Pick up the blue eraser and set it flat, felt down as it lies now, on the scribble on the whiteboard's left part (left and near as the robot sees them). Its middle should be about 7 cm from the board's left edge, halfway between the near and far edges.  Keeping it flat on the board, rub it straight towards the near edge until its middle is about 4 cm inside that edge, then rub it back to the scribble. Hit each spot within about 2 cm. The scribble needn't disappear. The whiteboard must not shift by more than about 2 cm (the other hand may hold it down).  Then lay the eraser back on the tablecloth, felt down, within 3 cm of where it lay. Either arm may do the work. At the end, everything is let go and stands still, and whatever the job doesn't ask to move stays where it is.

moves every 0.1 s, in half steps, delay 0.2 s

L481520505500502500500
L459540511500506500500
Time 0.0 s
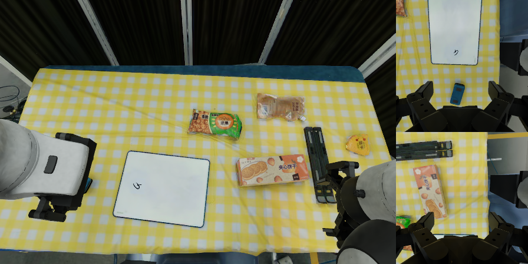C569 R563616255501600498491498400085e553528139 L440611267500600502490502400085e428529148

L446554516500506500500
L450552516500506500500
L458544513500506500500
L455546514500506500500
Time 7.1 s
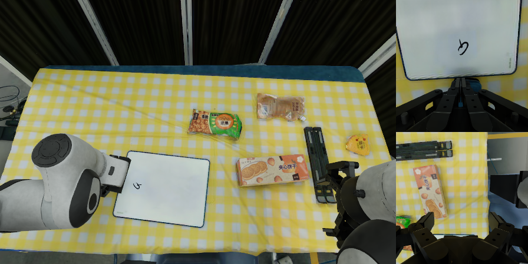C569 R563616255501600498491498400085e553528139 L432677278500600500482500402001e433525209

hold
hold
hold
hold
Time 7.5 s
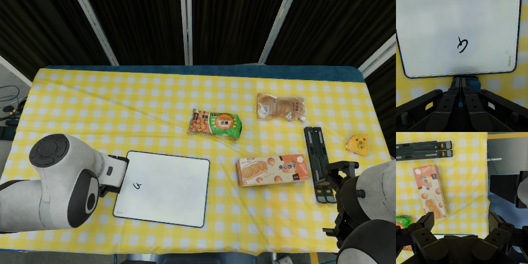C569 R563616255501600498491498400085e553528139 L431677278500600500482500402001e433525209

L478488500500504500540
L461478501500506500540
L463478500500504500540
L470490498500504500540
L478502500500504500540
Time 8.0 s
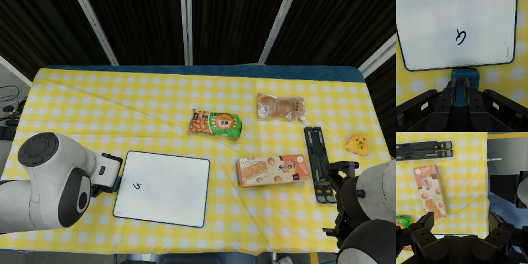C569 R563616255501600498491498400085e553528139 L428675278500600500480500402012e431524207

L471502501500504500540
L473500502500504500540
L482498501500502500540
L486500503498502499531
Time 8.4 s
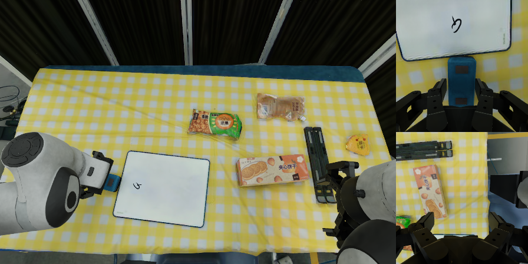C569 R563616255501600498491498400085e553528139 L422674278500600500477500403046e430524205

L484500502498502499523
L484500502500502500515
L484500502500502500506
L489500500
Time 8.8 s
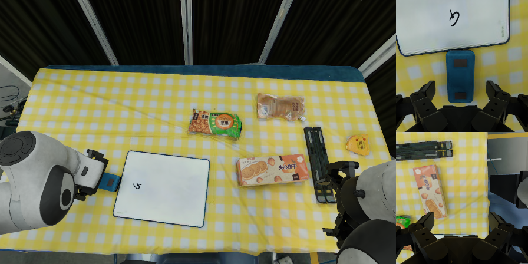C569 R563616255501600498491498400085e553528139 L418674278500600500476500403082e429524206

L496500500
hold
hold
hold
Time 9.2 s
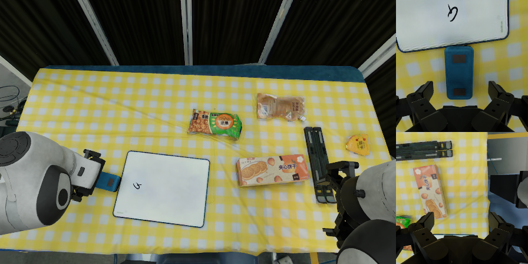C569 R563616255501600498491498400085e553528139 L416674278500600500475500403085e429524206

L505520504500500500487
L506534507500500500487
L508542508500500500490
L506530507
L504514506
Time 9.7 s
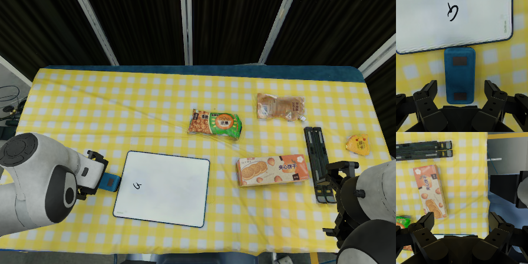C569 R563616255501600498491498400085e553528139 L417678279500600500475500403073e430525210

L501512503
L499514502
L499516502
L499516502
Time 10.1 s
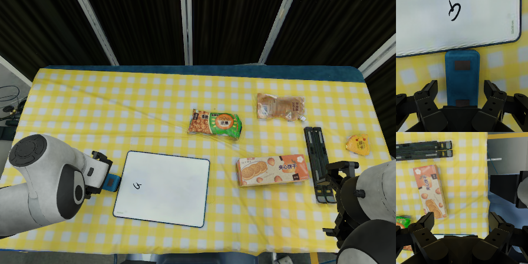C569 R563616255501600498491498400085e553528139 L418681279500600500475500403072e431527215

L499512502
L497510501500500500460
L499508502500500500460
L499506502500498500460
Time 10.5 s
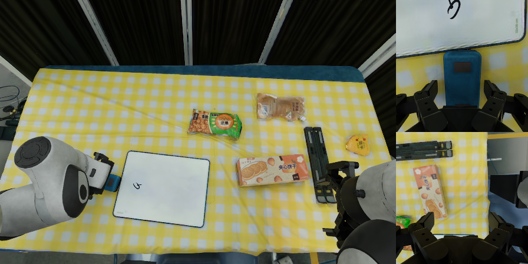C569 R563616255501600498491498400085e553528139 L418685279500600500475500403071e432529219

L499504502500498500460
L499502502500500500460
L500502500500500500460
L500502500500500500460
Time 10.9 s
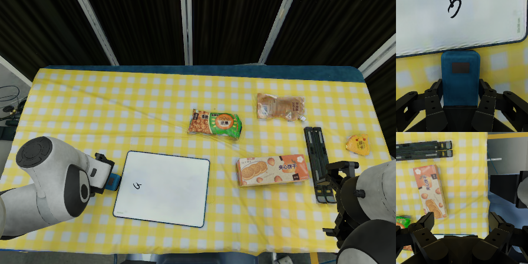C569 R563616255501600498491498400085e553528139 L418685279500600499476499403052e432529220

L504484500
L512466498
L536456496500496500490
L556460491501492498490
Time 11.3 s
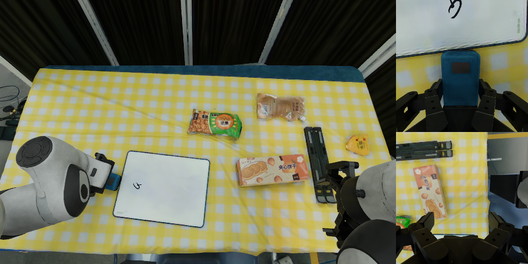C569 R563616255501600498491498400085e553528139 L418684280500600499475499403052e432528218

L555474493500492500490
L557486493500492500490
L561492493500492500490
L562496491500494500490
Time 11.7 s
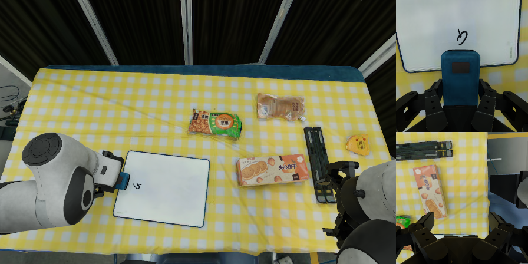C569 R563616255501600498491498400085e553528139 L429677279500600500481500402052e433525210

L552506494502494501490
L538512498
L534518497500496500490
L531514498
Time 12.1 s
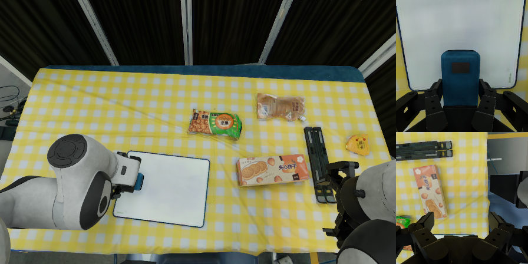C569 R563616255501600498491498400085e553528139 L441677278500600500485500401052e435525209

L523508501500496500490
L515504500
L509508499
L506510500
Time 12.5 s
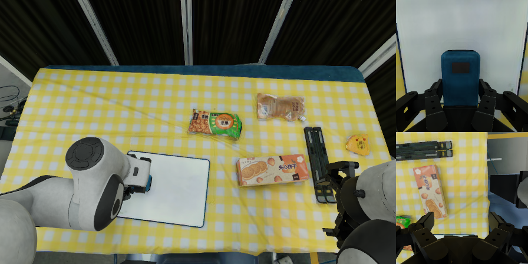C569 R563616255501600498491498400085e553528139 L446680277500600500488500401052e438526212

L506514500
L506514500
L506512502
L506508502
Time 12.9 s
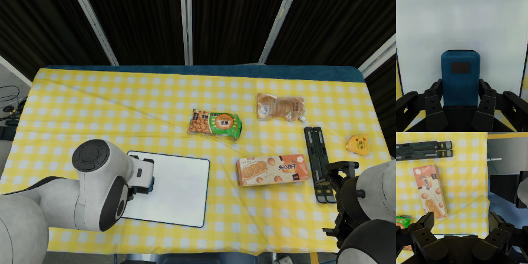C569 R563616255501600498491498400085e553528139 L448683277500600500488499401052e440527214

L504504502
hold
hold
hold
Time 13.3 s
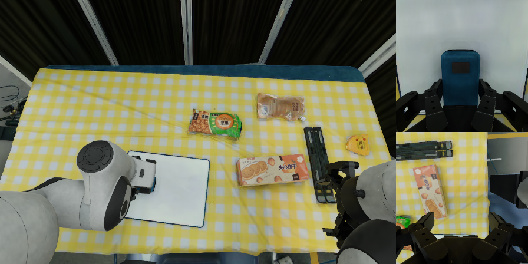C569 R563616255501600498491498400085e553528139 L449684277500600500488500401052e441528216

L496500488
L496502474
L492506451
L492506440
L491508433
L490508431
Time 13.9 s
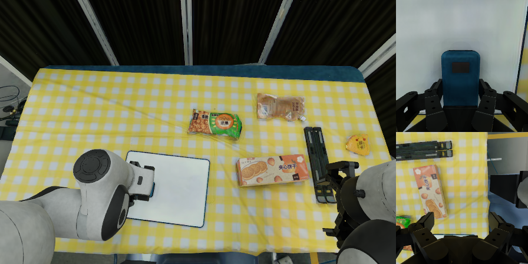C569 R563616255501600498491498400085e553528139 L448685271500600500488500401052e440527214

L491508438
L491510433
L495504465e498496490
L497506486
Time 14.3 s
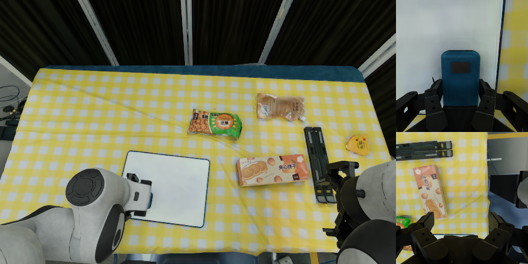C569 R563616255501600498491498400085e553528139 L447685264500600501488501401052e439526211

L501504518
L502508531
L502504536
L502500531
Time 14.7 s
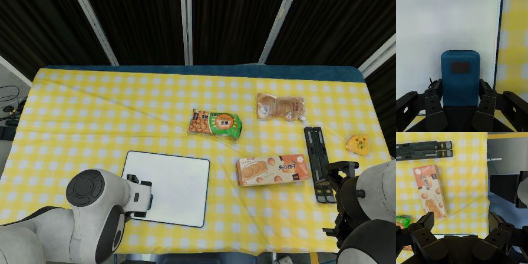C569 R563616255501600498491498400085e553528139 L447685264500600500488500401052e439526211

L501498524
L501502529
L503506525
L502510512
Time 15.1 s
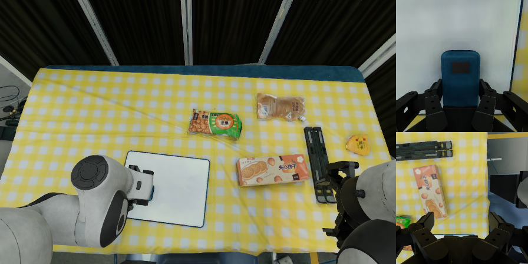C569 R563616255501600498491498400085e553528139 L448685271500600500488500401052e440527214

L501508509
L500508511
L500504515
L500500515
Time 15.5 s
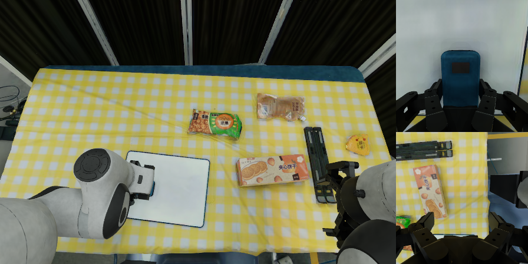C569 R563616255501600498491498400085e553528139 L448685274500600500488500401052e440528216

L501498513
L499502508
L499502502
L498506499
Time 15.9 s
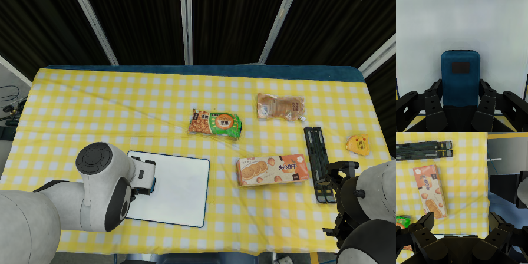C569 R563616255501600498491498400085e553528139 L448685277500600500488500401052e441528217

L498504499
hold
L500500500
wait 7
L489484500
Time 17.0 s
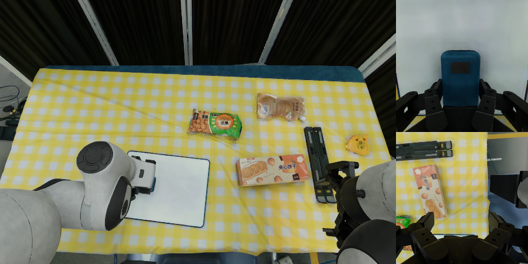C569 R563616255501600498491498400085e553528139 L448685277500600500488500401052e440528217

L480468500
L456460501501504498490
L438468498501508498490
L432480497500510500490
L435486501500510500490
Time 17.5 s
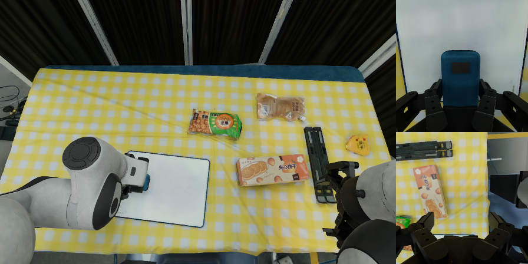C569 R563616255501600498491498400085e553528139 L442680278500600500486500401052e437526212

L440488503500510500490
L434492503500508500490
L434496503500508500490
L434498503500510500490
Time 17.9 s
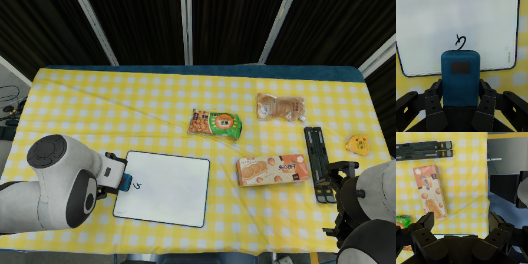C569 R563616255501600498491498400085e553528139 L428677278500600500479500402052e432525209

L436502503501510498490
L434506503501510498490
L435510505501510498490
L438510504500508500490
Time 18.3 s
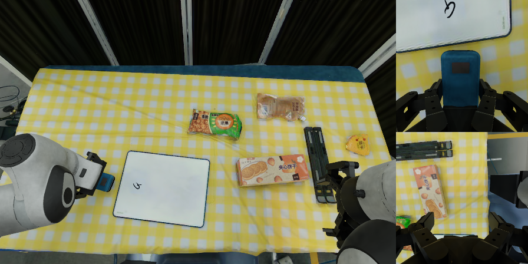C569 R563616255501600498491498400085e553528139 L414678278500600500473500404052e429525211

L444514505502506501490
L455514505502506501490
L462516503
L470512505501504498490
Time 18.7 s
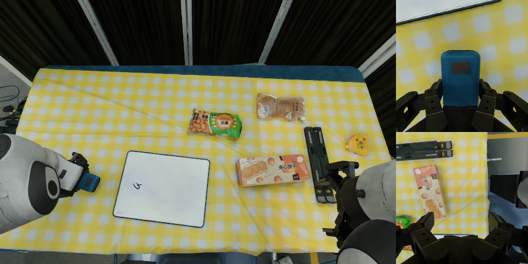C569 R563616255501600498491498400085e553528139 L401680279500600500467499406052e427527215

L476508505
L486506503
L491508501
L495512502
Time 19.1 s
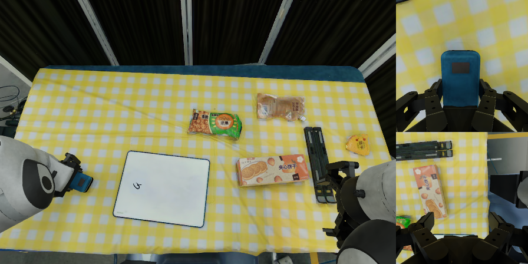C569 R563616255501600498491498400085e553528139 L395683279500600500465500406052e425529219

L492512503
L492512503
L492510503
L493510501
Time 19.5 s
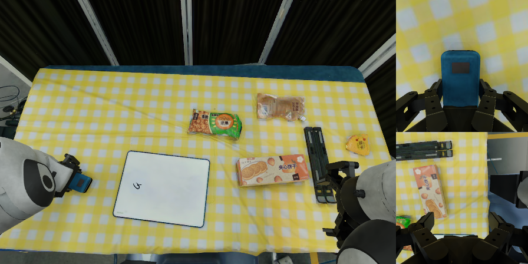C569 R563616255501600498491498400085e553528139 L393685279500600500465500406052e424530222

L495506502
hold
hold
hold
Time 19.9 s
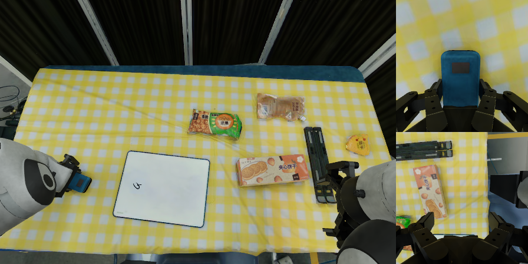C569 R563616255501600498491498400085e553528139 L392686279500600500465500406052e423531223

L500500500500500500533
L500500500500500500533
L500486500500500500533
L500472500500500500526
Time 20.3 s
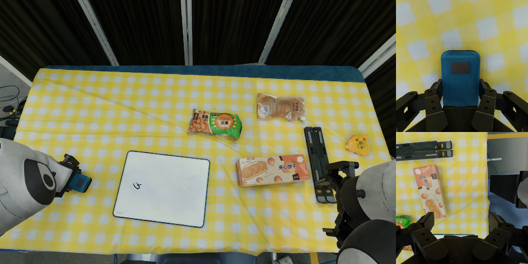C569 R563616255501600498491498400085e553528139 L392686279500600500465500406056e423531223

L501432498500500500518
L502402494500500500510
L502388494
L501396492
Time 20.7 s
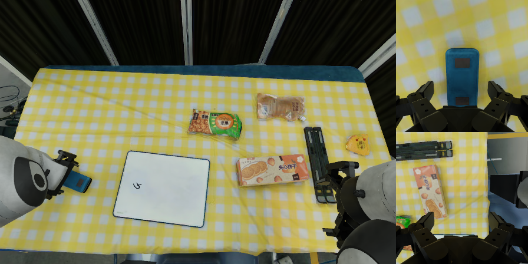C569 R563616255501600498491498400085e553528139 L392678280500600501465501406085e424528215

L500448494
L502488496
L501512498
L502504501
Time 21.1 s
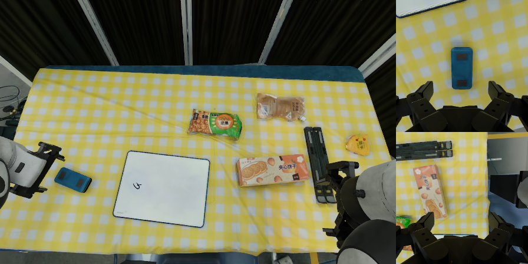C569 R563616255501600498491498400085e553528139 L392660279500600501465501406085e423522196

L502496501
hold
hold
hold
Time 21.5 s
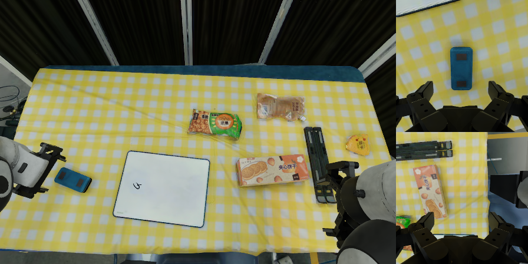C569 R563616255501600498491498400085e553528139 L392661280500600500465500406085e423522198

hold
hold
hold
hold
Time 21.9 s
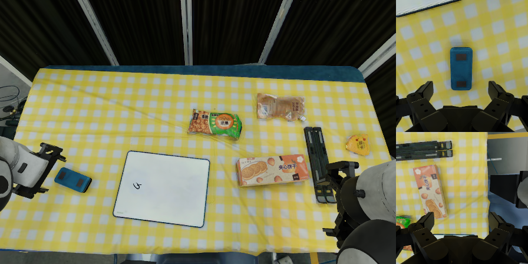C569 R563616255501600498491498400085e553528139 L392661279500600500465500406085e423522197

hold
hold
hold
hold
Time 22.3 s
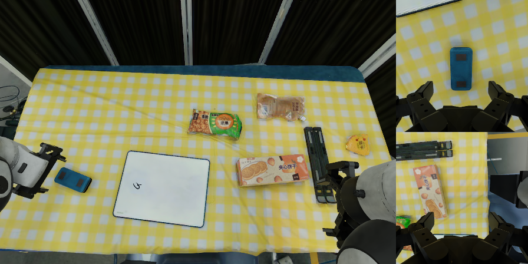C569 R563616255501600498491498400085e553528139 L392661279500600500465500406085e423522197

hold
hold
hold
hold
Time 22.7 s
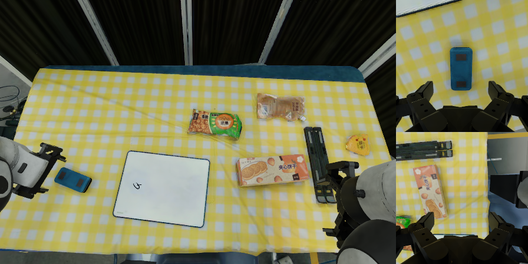C569 R563616255501600498491498400085e553528139 L392661279500600500465500406085e423522197

done
